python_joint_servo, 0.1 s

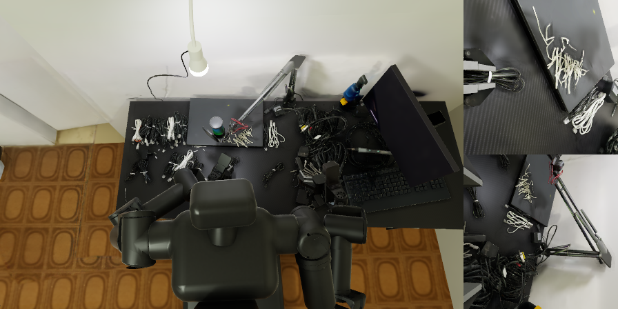R joints 54 -8 -42 -158 -23 48 31, 256 -335 257, 79 20 -58, 26 -97 1, 107. L joints -12 31 -57 -112 48 44 35, 324 -13 33, 53 -37 -77, -57 -82 0, 16. Camera -32 -32 1389, 29 0 -96, -4 -100 -1
right.servo_j([0.938, -0.147, -0.732, -2.766, -0.393, 0.837, 0.535])
right.gripper.move(0.107)
left.servo_j([-0.207, 0.538, -0.994, -1.955, 0.836, 0.774, 0.611])
left.gripper.move(0.016)

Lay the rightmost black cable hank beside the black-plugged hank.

left.servo_j([-0.204, 0.540, -0.976, -2.014, 0.871, 0.816, 0.653])
left.gripper.move(0.000)
